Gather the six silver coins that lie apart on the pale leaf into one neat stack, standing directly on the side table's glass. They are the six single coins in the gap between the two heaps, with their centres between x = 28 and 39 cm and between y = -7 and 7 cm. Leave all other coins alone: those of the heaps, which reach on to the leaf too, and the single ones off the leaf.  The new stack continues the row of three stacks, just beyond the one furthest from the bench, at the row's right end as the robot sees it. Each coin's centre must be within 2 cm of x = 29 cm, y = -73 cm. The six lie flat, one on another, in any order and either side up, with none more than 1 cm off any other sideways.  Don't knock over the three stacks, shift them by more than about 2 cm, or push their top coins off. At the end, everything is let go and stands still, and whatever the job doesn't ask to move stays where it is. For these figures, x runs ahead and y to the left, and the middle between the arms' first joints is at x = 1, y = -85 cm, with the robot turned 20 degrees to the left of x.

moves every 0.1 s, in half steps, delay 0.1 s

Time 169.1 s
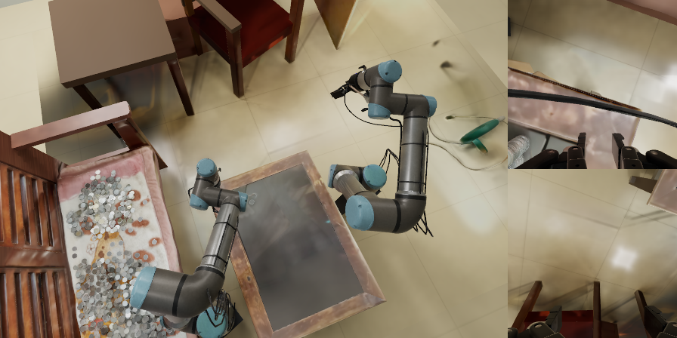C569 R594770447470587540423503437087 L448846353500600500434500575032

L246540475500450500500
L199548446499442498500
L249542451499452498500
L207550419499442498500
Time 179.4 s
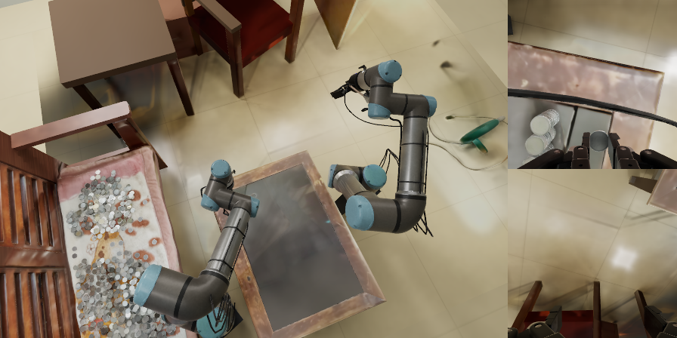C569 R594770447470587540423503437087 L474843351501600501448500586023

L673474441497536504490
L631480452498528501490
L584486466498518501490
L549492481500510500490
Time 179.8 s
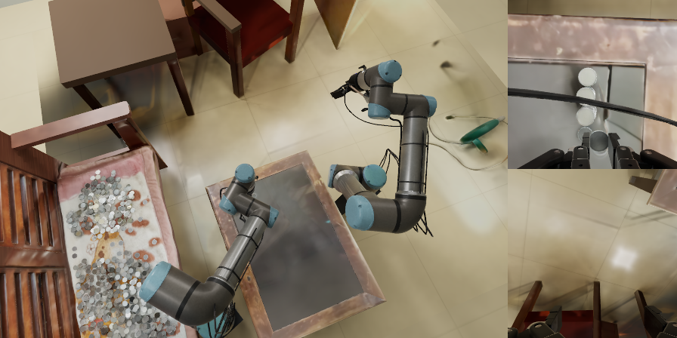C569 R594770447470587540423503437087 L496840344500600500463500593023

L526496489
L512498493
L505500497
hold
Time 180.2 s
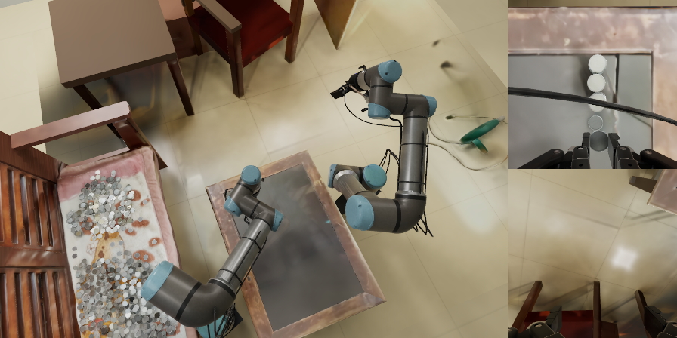C569 R594770447470587540423503437087 L499839343500600500465500594023

hold
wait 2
L501534502
L501596502
L500628500
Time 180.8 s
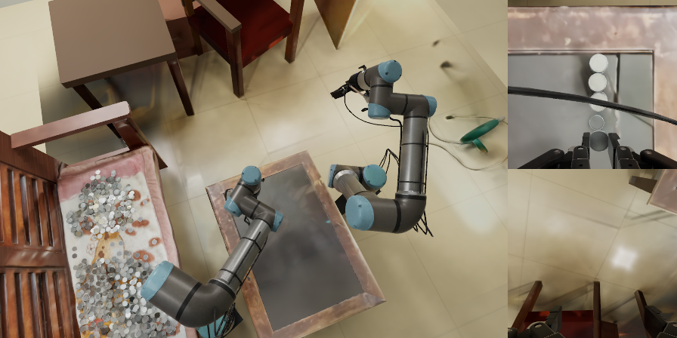C569 R594770447470587540423503437087 L500841343500600500465500594023

L499614498
L499584498
L499548498
L499526498
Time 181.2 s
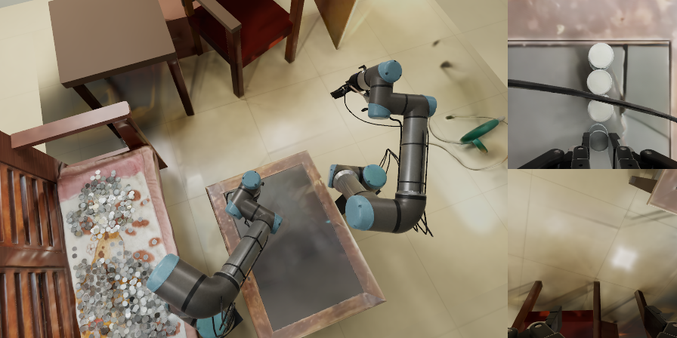C569 R594770447470587540423503437087 L500854343500600500465500594023

L500514500
L500508500
L500504500
hold
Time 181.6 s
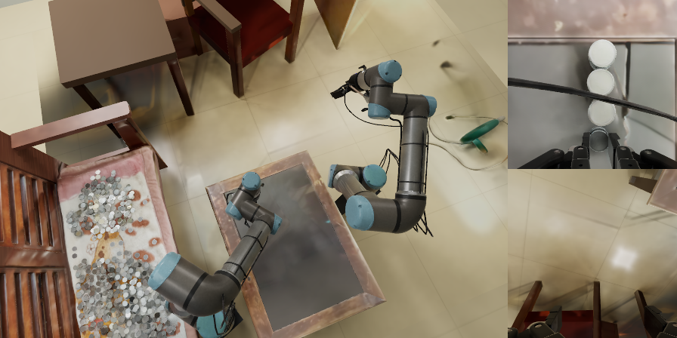C569 R594770447470587540423503437087 L499855343500600500465500594023

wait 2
L500502500
L500506500
L500508500
L500510500
L500508500
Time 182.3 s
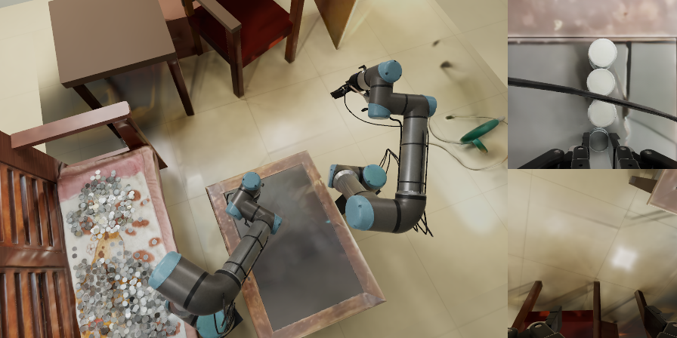C569 R594770447470587540423503437087 L499856343500600500465500594023

L500504500
L500502500500500500514
L500500500500500500510
L500500500500500500509
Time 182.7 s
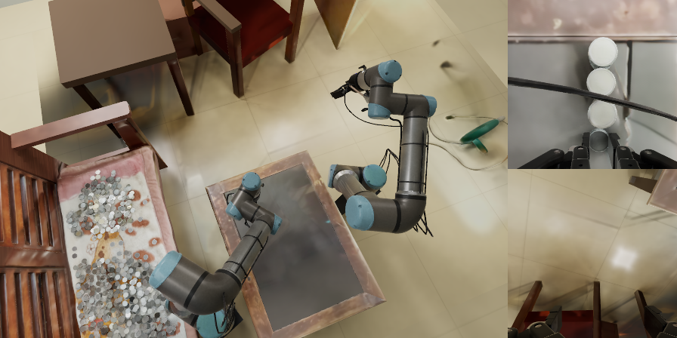C569 R594770447470587540423503437087 L499857343500600500465500594023

L500500500500500500510
L500488500500500500509
L500476500
L500446500
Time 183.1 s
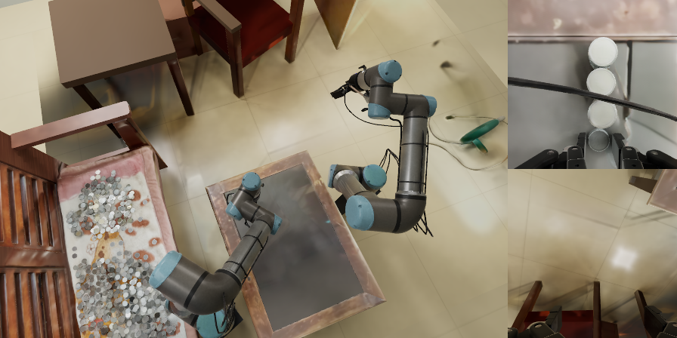C569 R594770447470587540423503437087 L499857342500600500465500594033

L501418502
L501406502
L500404500
L500416500
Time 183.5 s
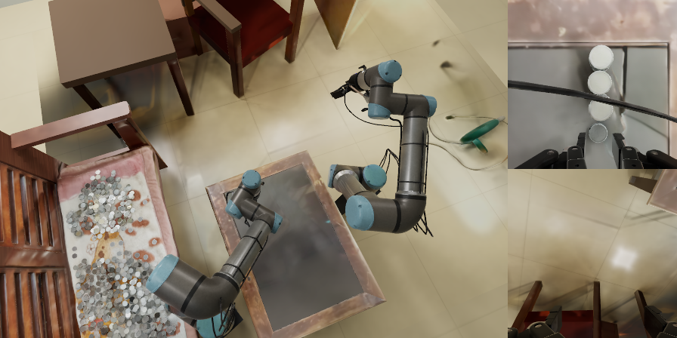C569 R594770447470587540423503437087 L499848342500600500465500594033

L500430500
L500450500
L500468500
L500480500
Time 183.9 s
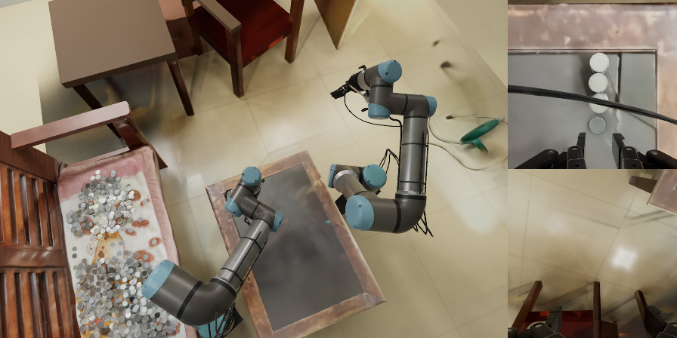C569 R594770447470587540423503437087 L499841342500600500465500594033

L500488500
L500492500
L501494502
L501494502
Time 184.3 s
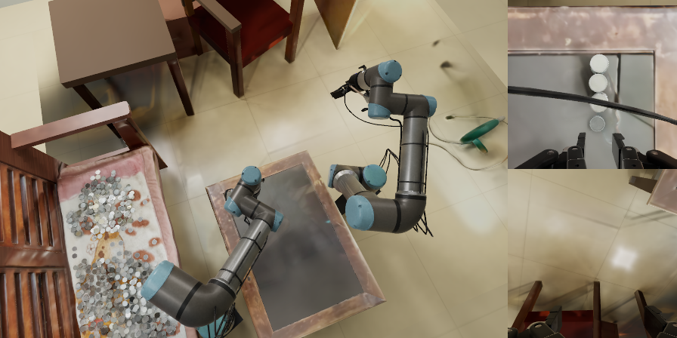C569 R594770447470587540423503437087 L499840342500600500465500594033

L501496502
hold
hold
hold
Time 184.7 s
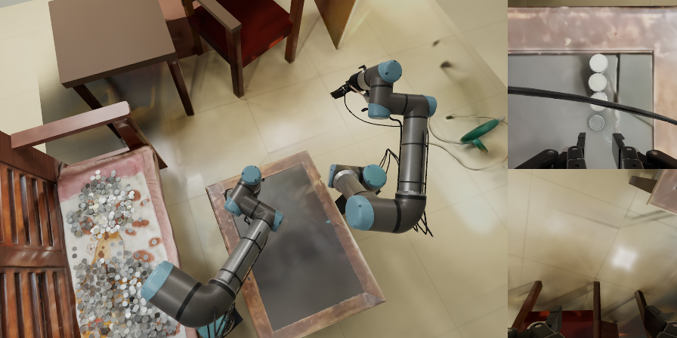C569 R594770447470587540423503437087 L500839343500600500465500594033

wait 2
L490502503500498500500
L465506514500488500500
L425514529500474500500
L373522548500456500500
L319532561500436500500
L263538566500418500500
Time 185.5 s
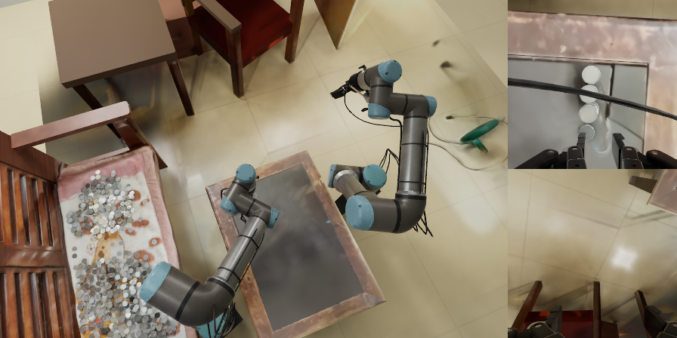C569 R594770447470587540423503437087 L489840346500600500454500589033

L301532552500432500500
L262538544500420500500
L222544532500408500500
L271538521500424500500
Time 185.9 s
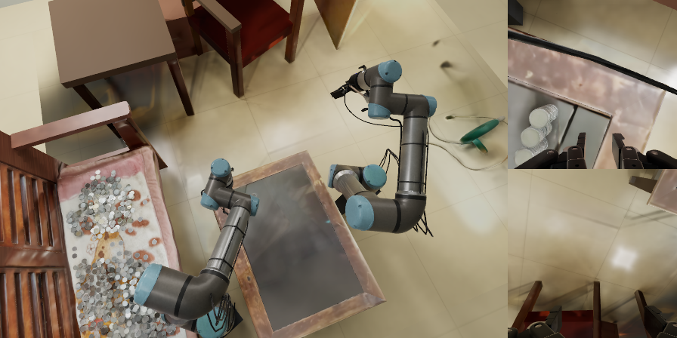C569 R594770447470587540423503437087 L462844353500600500428500570033

L221546505500410500500
L291534496500434500500
L240542476500418500500
L299534476500436500500
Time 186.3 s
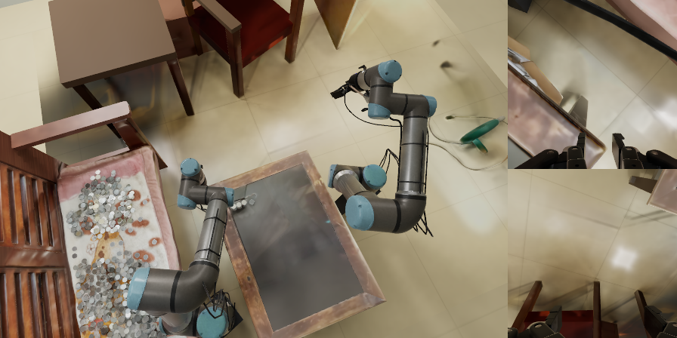C569 R594770447470587540423503437087 L433849354500600500409500542033

L242544450500418500500
L300534458500436500500
L246544425500418500500
L305534437500436500500
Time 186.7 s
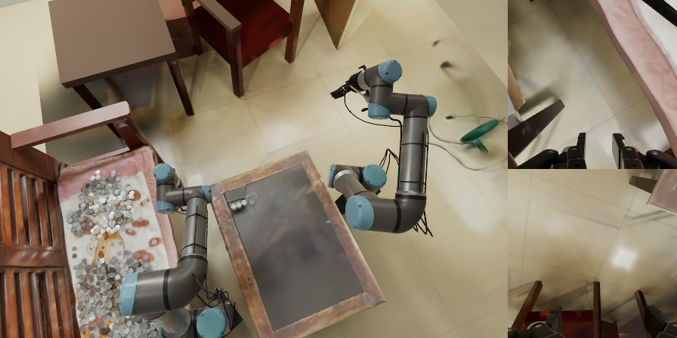C569 R594770447470587540423503437087 L409853350500600500401500516033

L254544401499420498500
L313536419499438498500
L270544381499422498500
L326536405500440500500
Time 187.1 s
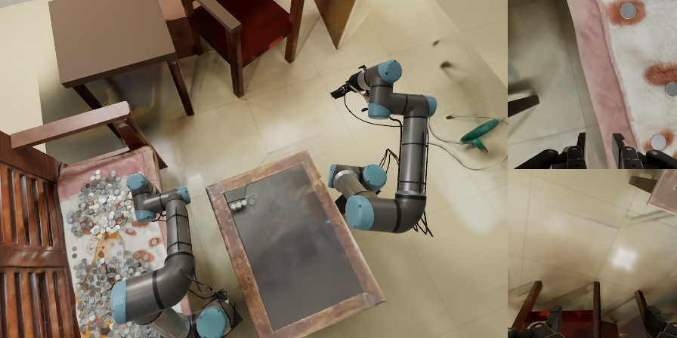C569 R594770447470587540423503437087 L379858339500600500401500483033

L290544368500426500500
L273548336500416500500
L316540361500430500500
L310544337500426500500
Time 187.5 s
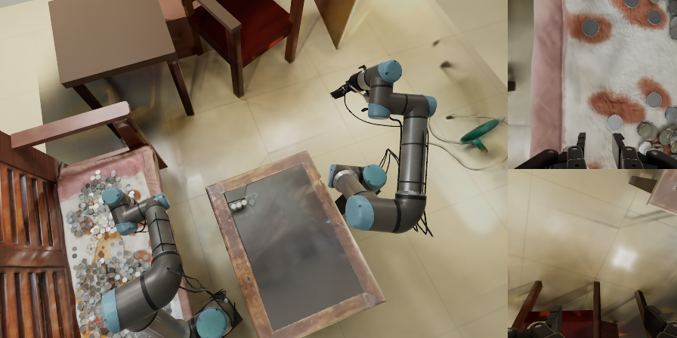C569 R594770447470587540423503437087 L354863324500600500411500454033

L321544328500426500500
L333542324500428500500
L355538335500436500500
L391530370500450500500
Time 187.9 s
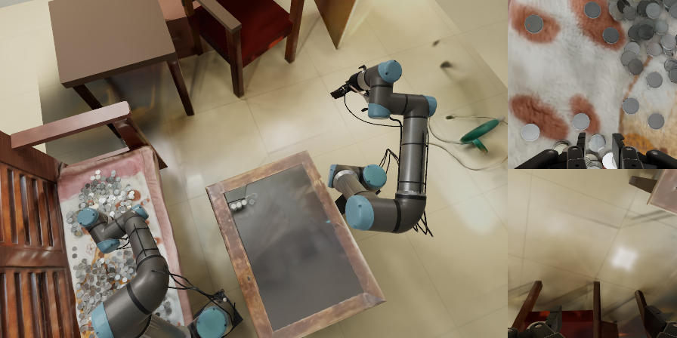C569 R594770447470587540423503437087 L334867304500600501429500430033

L429522411500468500500
L460514447500482500500
L479510473498490501500
L490506485
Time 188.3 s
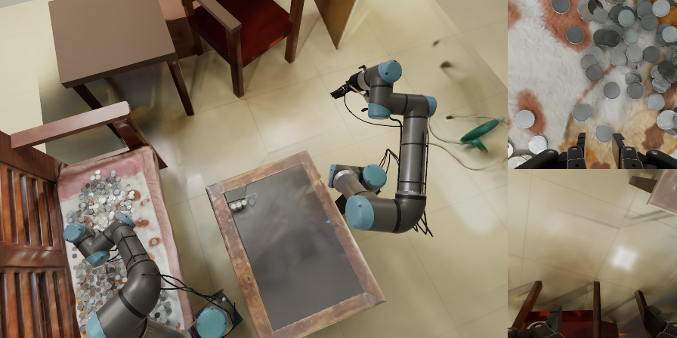C569 R594770447470587540423503437087 L326869294500600501438500421033

L494504494
L496504497
L499502498
L499502498
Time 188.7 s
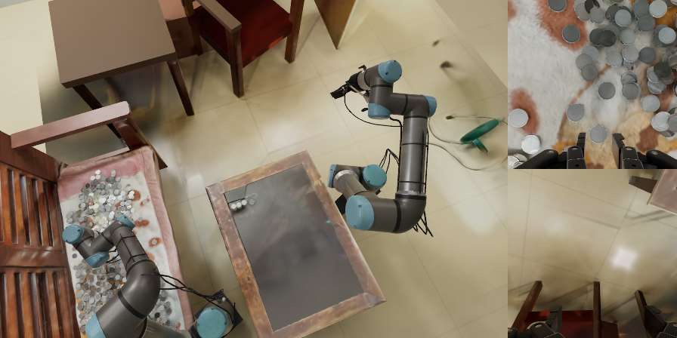C569 R594770447470587540423503437087 L325870293500600500439500421033

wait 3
L501514502
L499538503501500506500
L500550500500500509500
L500544500499500507500
L503532501
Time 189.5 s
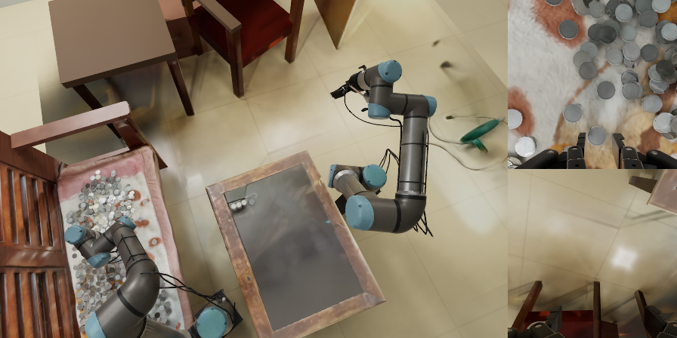C569 R594770447470587540423503437087 L324874293497600500440498420033

L503518501
L503510501
L503504501
hold
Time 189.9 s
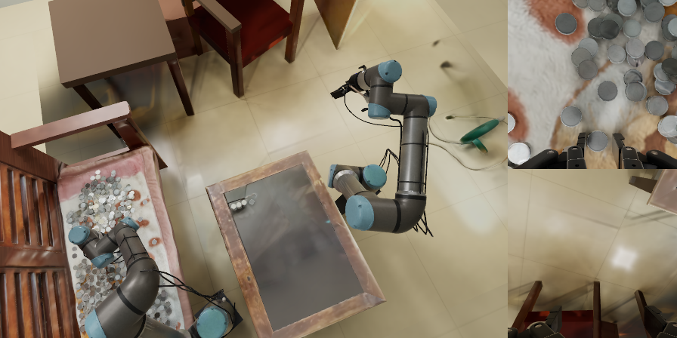C569 R594770447470587540423503437087 L325876293496600500440497420033

hold
L501502502
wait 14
L502500499500502500468
L502500499500502500468
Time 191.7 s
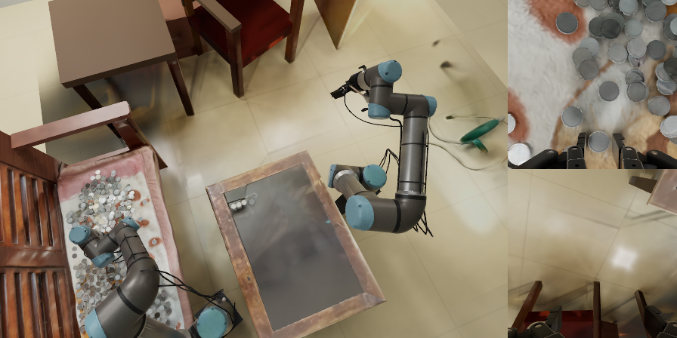C569 R594770447470587540423503437087 L325876293496600500440497420033

L502500499500502500468
hold
L501500497500500500477
L501500497500500500477
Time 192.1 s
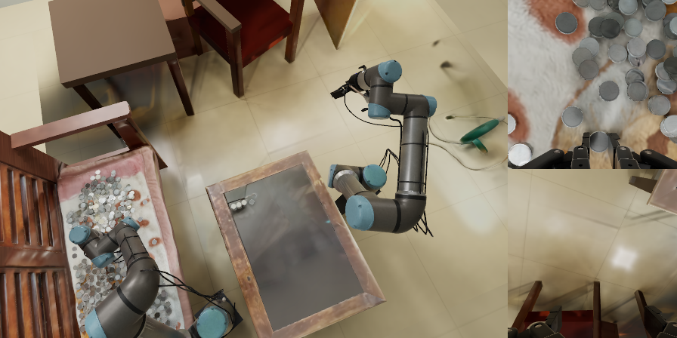C569 R594770447470587540423503437087 L325876293496600500439497421023

L499500498500500500477
hold
L499488498
L499476498
L499462498
L498448501
L498456501
L498466501
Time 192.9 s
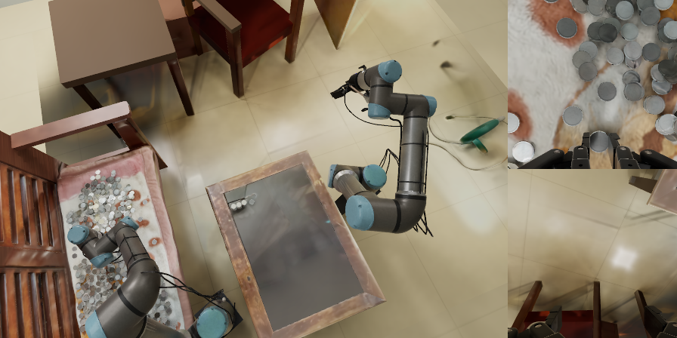C569 R594770447470587540423503437087 L325872293496600500439497421023

L498478501
L498488501
L498492501
L498494501
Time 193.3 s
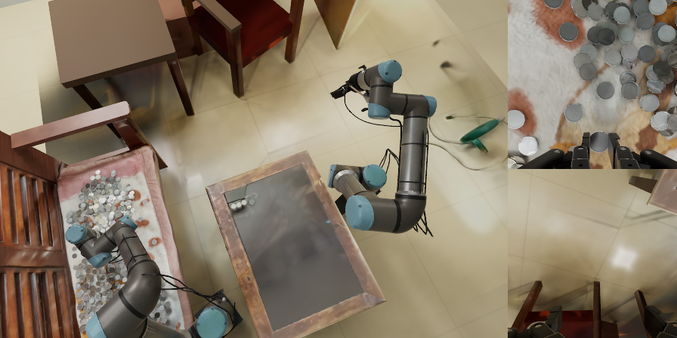C569 R594770447470587540423503437087 L325870293496600500439497421023

L498496501
hold
hold
hold
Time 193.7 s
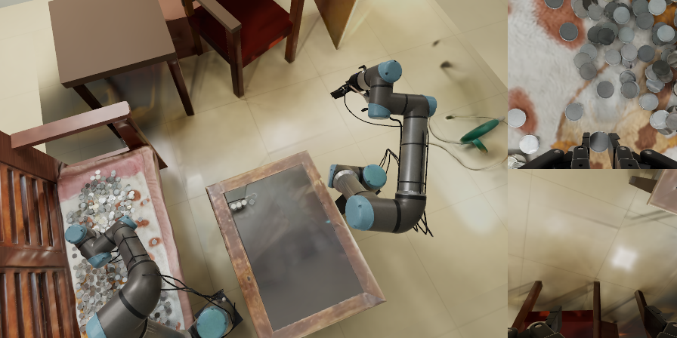C569 R594770447470587540423503437087 L325870293496600500439497421023

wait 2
L506500508500504500490
L527494533500512500490
L558486573500528500490
L600476619500546500490
L648466661499564498490
L698456695499582498490
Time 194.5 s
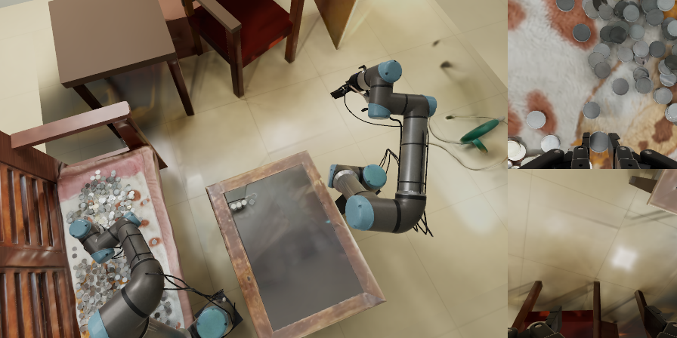C569 R594770447470587540423503437087 L332868303496600500429497429023

L669464659499568498490
L708458672499580498490
L659470623499560498490
L708462642497576499490
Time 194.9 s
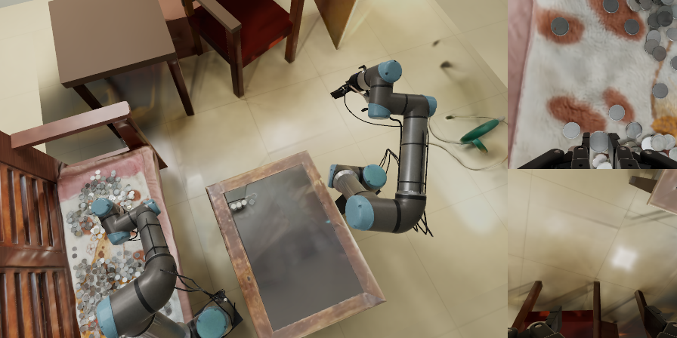C569 R594770447470587540423503437087 L354862324497600501411498455023

L763454651497592499490
L723462623497576499490
L777454626497592499490
L710466587499568498490
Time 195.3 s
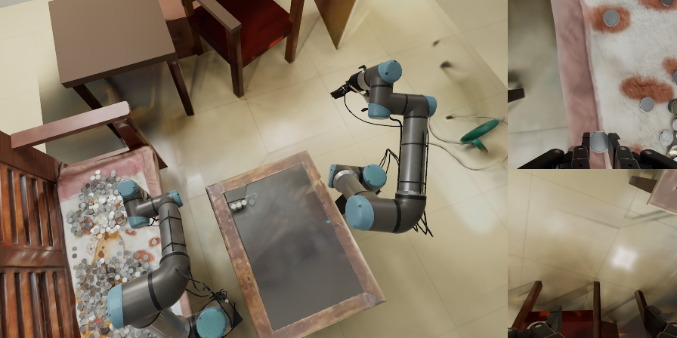C569 R594770447470587540423503437087 L378858339497600501402498482023

L763460588497586499490
L702470559499566498490
L759462559497584499490
L700470538497564499490
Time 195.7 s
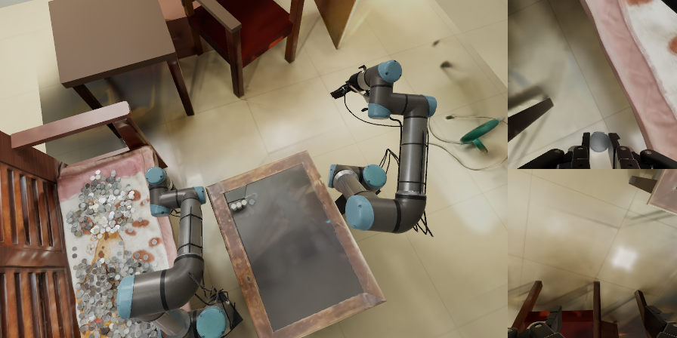C569 R594770447470587540423503437087 L409853350498600502402498517023

L755462531497580499490
L697472519497562499490
L747464508497578499490
L781460490497590499490
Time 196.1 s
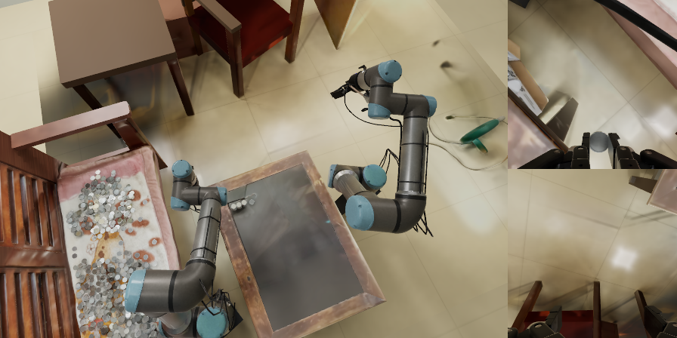C569 R594770447470587540423503437087 L435849354499600501411498545023

L731466487497574499490
L750464467497582499490
L749464452497584499490
L695472457499566498490
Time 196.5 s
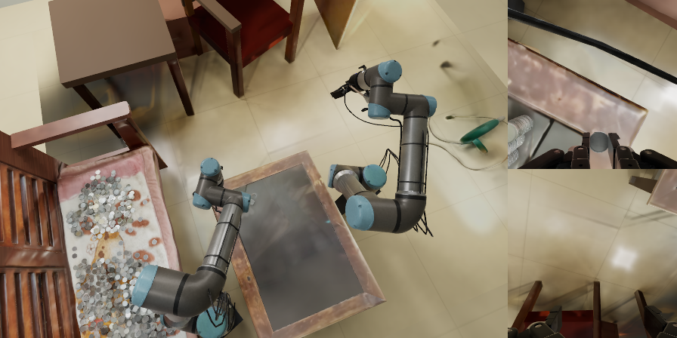C569 R594770447470587540423503437087 L462845353499600501428499570023

L692472447499566498490
L674474443499562498490
L658478443497556499490
L626482451498546501490
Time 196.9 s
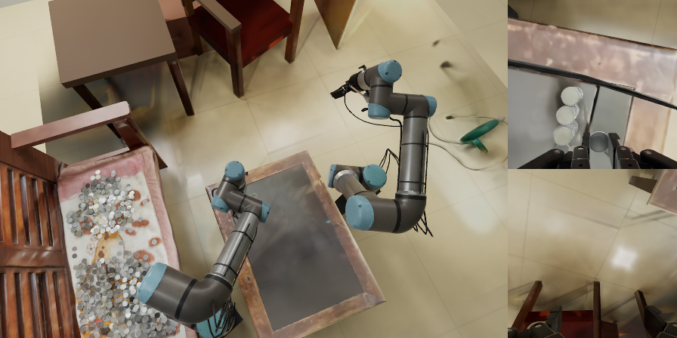C569 R594770447470587540423503437087 L486841348500600501451499587023

L585490463498530501490
L549494476498518501490
L525498487500510500490
L511500492
